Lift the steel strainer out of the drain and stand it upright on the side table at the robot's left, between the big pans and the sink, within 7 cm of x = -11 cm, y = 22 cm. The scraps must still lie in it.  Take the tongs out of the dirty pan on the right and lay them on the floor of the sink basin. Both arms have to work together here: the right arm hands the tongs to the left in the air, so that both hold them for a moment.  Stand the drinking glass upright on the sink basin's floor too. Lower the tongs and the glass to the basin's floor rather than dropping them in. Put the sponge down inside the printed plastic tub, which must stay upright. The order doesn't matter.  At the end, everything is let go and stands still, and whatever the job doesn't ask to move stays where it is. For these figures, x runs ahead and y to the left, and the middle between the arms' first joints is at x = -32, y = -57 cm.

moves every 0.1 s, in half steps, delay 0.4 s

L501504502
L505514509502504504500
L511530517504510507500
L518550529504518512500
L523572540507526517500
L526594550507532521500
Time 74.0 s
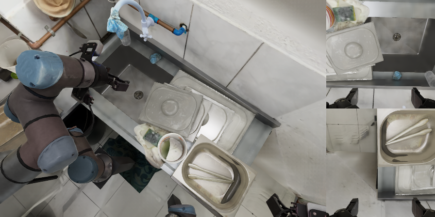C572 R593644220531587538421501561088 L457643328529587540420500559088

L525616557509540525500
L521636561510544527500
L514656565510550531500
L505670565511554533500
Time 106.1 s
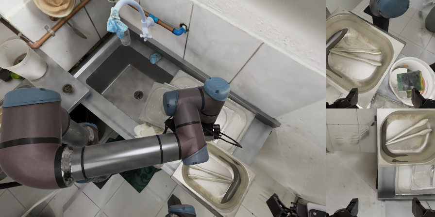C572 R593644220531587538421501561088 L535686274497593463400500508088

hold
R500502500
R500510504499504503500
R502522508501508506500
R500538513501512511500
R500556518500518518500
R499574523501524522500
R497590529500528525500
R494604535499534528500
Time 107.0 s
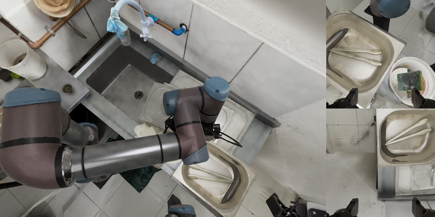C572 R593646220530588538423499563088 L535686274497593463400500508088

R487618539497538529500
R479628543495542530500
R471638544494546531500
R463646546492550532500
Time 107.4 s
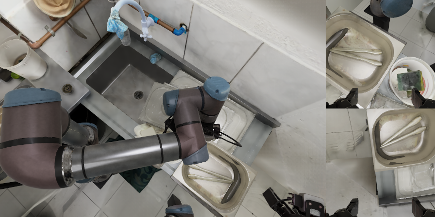C572 R593656224525590535431492572088 L535686274497593463400500508088

R454652545491552530500
R445658542488554529500
R436660538486554525500
R427660534484556522500
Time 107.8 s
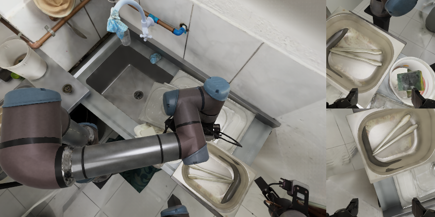C572 R590672229519594528447486583088 L535686274497593463400500508088

R422658528483556518500
R416652522483556516500
R414646514483554511500
R413638507484552508500
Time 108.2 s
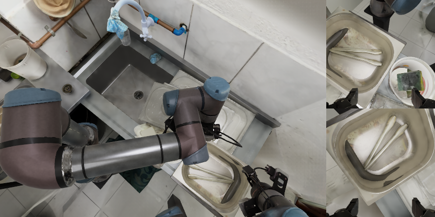C572 R583690234514597520468486594088 L535686274497593463400500508088

R414630500485550506500
R416620495486546503500
R422608489487542500500
R427596486488538499500
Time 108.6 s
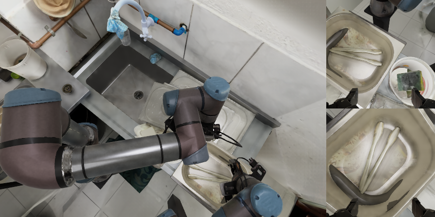C572 R574706236512599511489490599088 L535686274497593463400500508088

R436582486490534498500
R447568485492528498500
R457554487492522498500
R469540489495516498500
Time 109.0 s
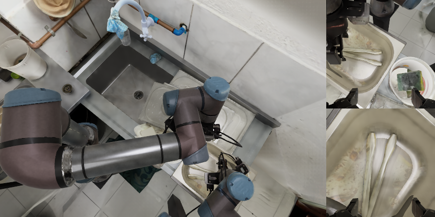C572 R564720236512599503508496600088 L535686274497593463400500508088

R480526492496510497500
R488516495497506499500
R494508497
R496504497
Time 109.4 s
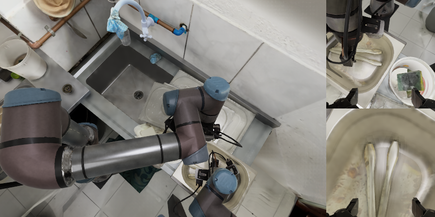C572 R558728234513599498519499598088 L535686274497593463400500508088

hold
hold
hold
R499514498500500500495
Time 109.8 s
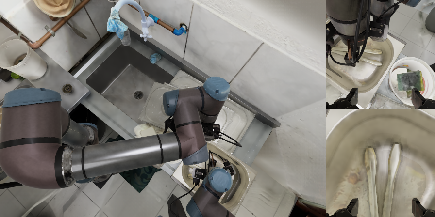C572 R557730233514599497521500598088 L535686274497593463400500508088

R498524496500502500495
R498536496500502500495
R498542496
R498546496
R498546496
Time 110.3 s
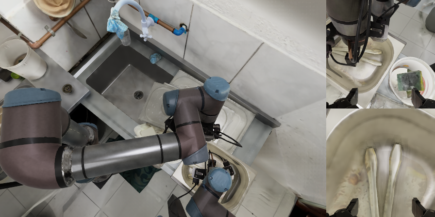C572 R557730233513599496521501598088 L535686274497593463400500508088

R498546496
R498538496
R498532496
R499522498
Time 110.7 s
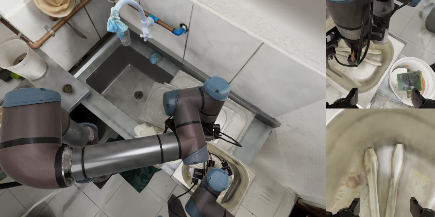C572 R556736233513599496522501598083 L535686274497593463400500508088

R500516500
R500510500
R501506502
R501502502502502499460
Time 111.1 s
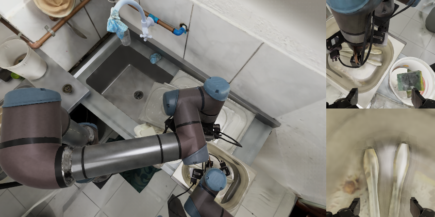C572 R556740232513599496522501598083 L535686274497593463400500508088

R501502502502502499460
R501500502502502499460
hold
R500500500500500500460
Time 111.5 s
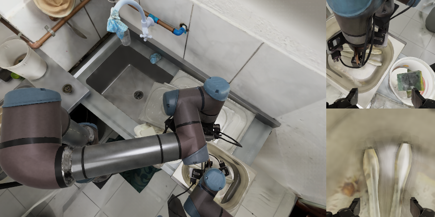C572 R556741232513599496522501597083 L535686274497593463400500508088

R500500500500500500460
R500500500500500500460
R500500500500500500460
hold
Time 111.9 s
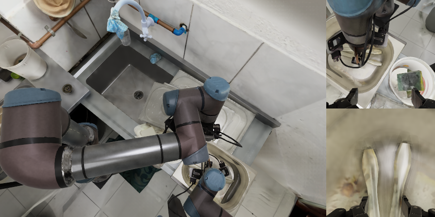C572 R556742232514599497523500597058 L535686274497593463400500508088

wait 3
R500474500
R500450500
R500402500
R501362502500498500490
R493356508502482499490
R484364513503464496490
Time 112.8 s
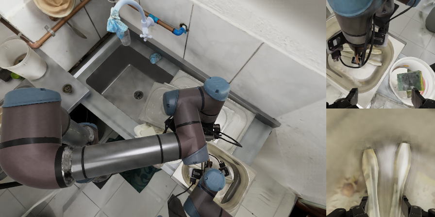C572 R556741232513599496523500597058 L535686274497593463400500508088

R478392518503450496490
R473416521504440495490
R470438525503436494490
R469450528503432494490
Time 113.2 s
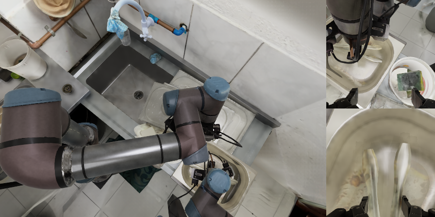C572 R555726232514599497520500598058 L535686274497593463400500508088

R469458528503432494490
R469462528504430495490
R469464528504430495490
R469466528504430495490
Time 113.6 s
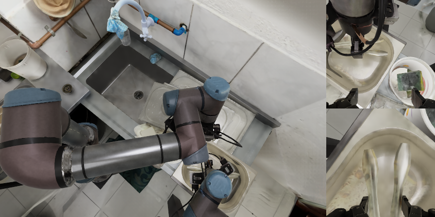C572 R552716235516599502495499600058 L535686274497593463400500508088

R469466528504430495490
R469466528505432493490
R469466528505432493490
R468466528505432493490
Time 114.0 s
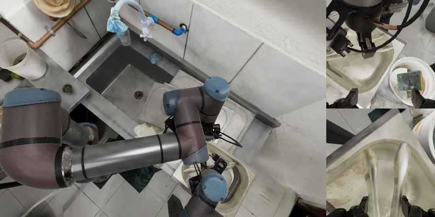C572 R548712238516598508467498594058 L535686274497593463400500508088

R468466528506430494490
R468466528504430495490
R468466528504430495490
R467466527504430495490
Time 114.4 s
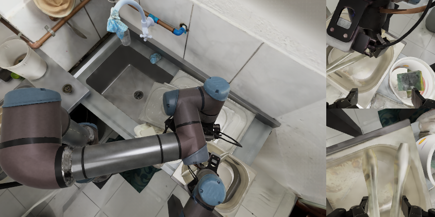C572 R545709241515598514441497581058 L535686274497593463400500508088

R468466526503430494490
R468466526505430493490
R469466528505430493490
R468466528506432494490
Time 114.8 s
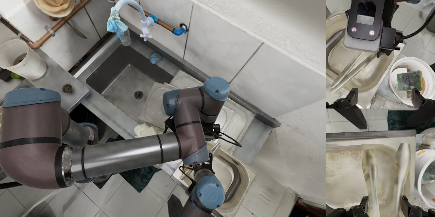C572 R540705245511597520418497558058 L535686274497593463400500508088

R469456528504434495490
R469446528504436495490
R478428523503452496490
R484412517503468496490
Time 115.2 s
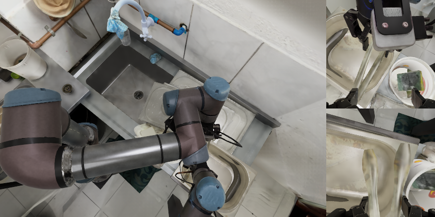C572 R536701248507597525405499532058 L535686274497593463400500508088

R492428511502482499490
R497446506502492499490
R497468504
R499482503
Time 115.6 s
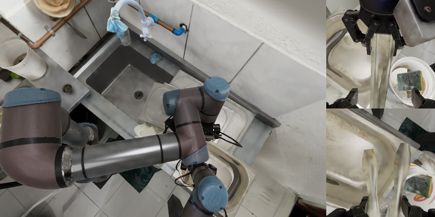C572 R533694251503596527401500511058 L535686274497593463400500508088

R501490502
R501492502
R500494500
hold
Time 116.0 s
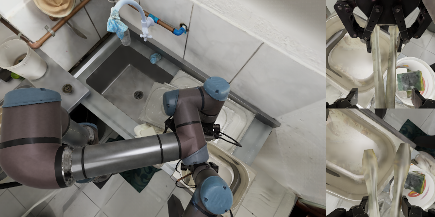C572 R533689251502596527400500509058 L535686274497593463400500508088

hold
hold
hold
hold
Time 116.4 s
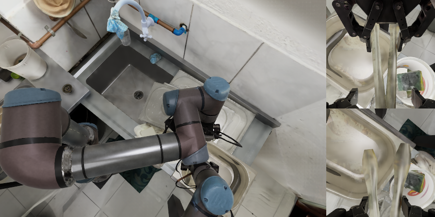C572 R533688251502596527400500509058 L535686274497593463400500508088

L500500500500500500460
L500500500500500500460
L500500500500500500460
hold
L500500500500500500460
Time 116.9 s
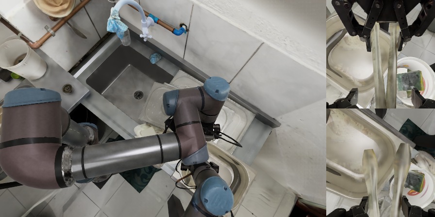C572 R533688251502596528400500508058 L535686274497593463400500508088

L500500500500500500460
L500500500500500500460
L500500500500500500460
L500500500500500500460
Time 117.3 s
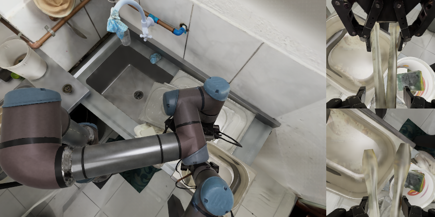C572 R533688251502596528400500508058 L535686274497593463400500508051

L500500500500500500465
L500500500500500500465
L500500500500500500465
hold
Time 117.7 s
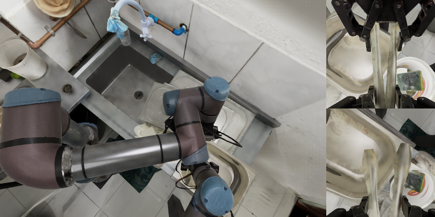C572 R533688251502596528400500509058 L535686274497593463400500508036

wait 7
R500500500500500500524
R500500500500500500524
R500500500500500500524
R500500500500500500524
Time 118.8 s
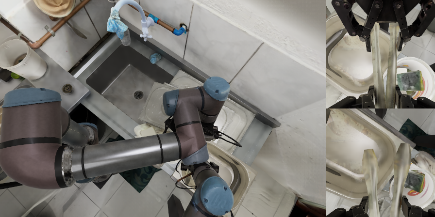C572 R533688251502596528400500509058 L535686274497593463400500508036

R500500500500500500521
hold
hold
hold
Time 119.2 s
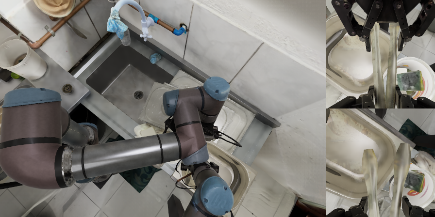C572 R533688251502596528400500508077 L535686274497593463400500508036

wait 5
R506468477500500500507
R511436453500500500507
R529408419500500500507
R543388393502500499507
R556382375
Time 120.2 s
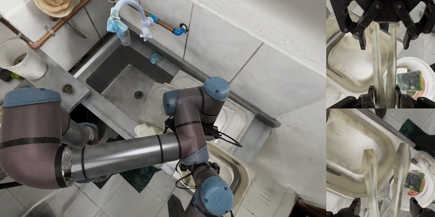C572 R533688251502596527400500509082 L535686274497593463400500508036

R546408399
R548406393
R532434424
R523452445
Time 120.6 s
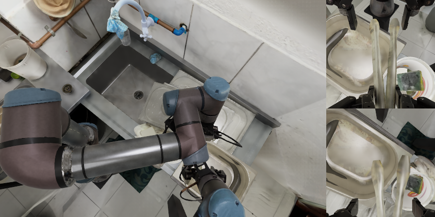C572 R537678241502596527400500509088 L535686274497593463400500508036

R513472468
R505484484
R503490494
R501494497
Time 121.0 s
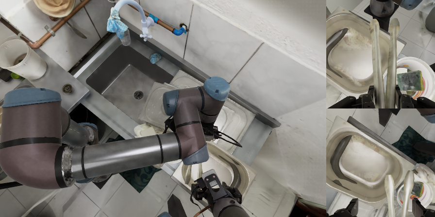C572 R542668230502596527400500509088 L535686274497593463400500508036

R500496500
hold
hold
hold
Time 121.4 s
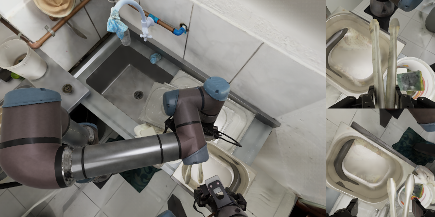C572 R543666228502596528400500509088 L535686274497593463400500508036

hold
L494502514502498499490
L477504555506494494490
L448506616514488488490
L406510686522482482490
L356512746533474476490
L372510708528478481490
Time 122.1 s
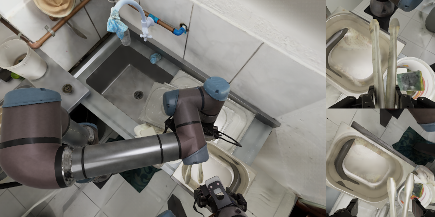C572 R543666228503596528400500509088 L534686275497593463400500508036

L326512737537472480490
L364508671529478487490
L310510702538472487490
L350508652528478490490
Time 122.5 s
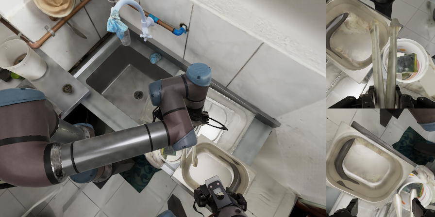C572 R543666228503596528400500509088 L523687297508596472400508500036

L288508680538472491490
L331506634528478494490
L267508655538470496490
L317506612530476498490
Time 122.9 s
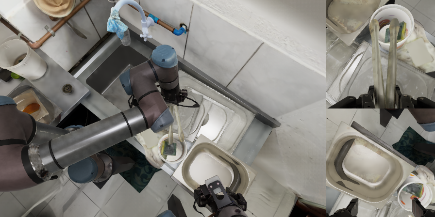C572 R543666228503596528400500509088 L504688321516598487402515491036

L259506623539470502490
L311504588530476502490
L262504590537470505490
L235504577539468509490
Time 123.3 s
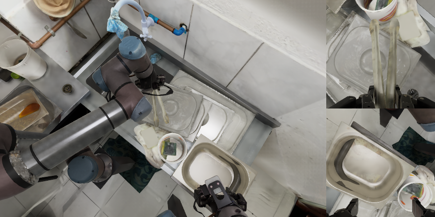C572 R543666228502596528400500509088 L478689341519598504404520482036

L281502557532474508490
L274502543531472511490
L298502525526474511490
L334502515521478509490
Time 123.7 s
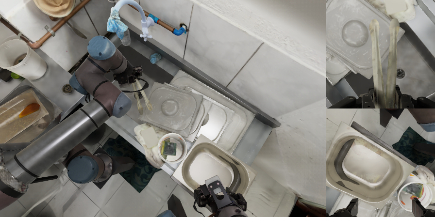C572 R543666228502596528400500509088 L455689351517597519406522475036

L382502508515484508490
L427502503509490504490
L460500501505496502490
L479500500
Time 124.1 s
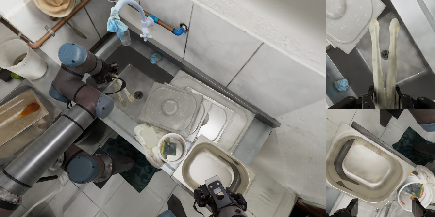C572 R543666228502596528400500509088 L429689356510594532408521467036

L491500500
L496502500
hold
hold
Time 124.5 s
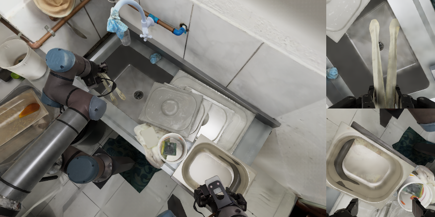C572 R543666228502596528400500509088 L420690357507593536409521465036

hold
hold
hold
L504504503498500501490
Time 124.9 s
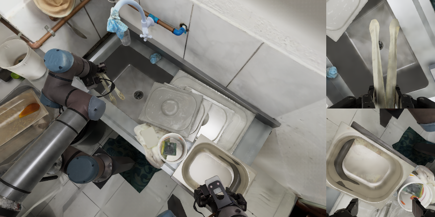C572 R543666228502596528400500509088 L420690357508593537409521465036

L509516509494500501490
L520534521488500499490
L530558536481500499490
L542586550471502497490
L549616562464502496490
L555648570459502495490
L560680575453500493490
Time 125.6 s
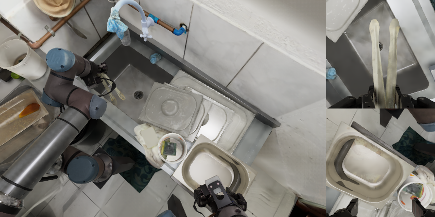C572 R543666228502596528400500509088 L422694359508594532409520464036

L560710575448500491490
L559738568444498489490
L542690550457498491490
L539708540454496490490
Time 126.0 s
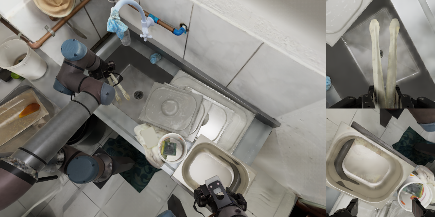C572 R543666228502596528400500509088 L427707365509598519409516462036

L534726530453494489490
L532756522448494487490
L523708513460494489490
L519720501458492488490
